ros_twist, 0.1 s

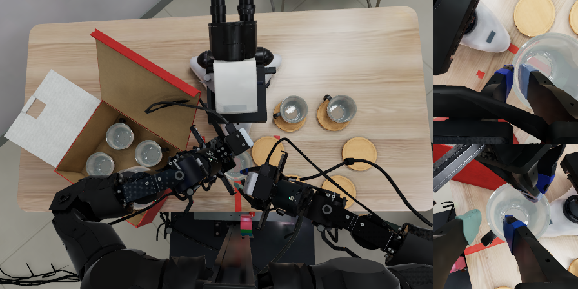R 166 -5 216, 28 77 -57, 95 -32 3, 24. L 230 21 195, 30 -37 -88, -85 -52 -7, 5. Camera 143 -4 926, 14 7 -99, 1 -100 -7

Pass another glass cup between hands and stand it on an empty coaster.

right_twist: {linear: {x: 0.004, y: 0.042, z: -0.023}, angular: {x: 0.00, y: 0.00, z: 0.00}}
right_gripper: {position: 0.025}
left_twist: {linear: {x: 0.001, y: 0.000, z: -0.010}, angular: {x: 0.05, y: 0.02, z: -0.01}}
left_gripper: {position: 0.000}
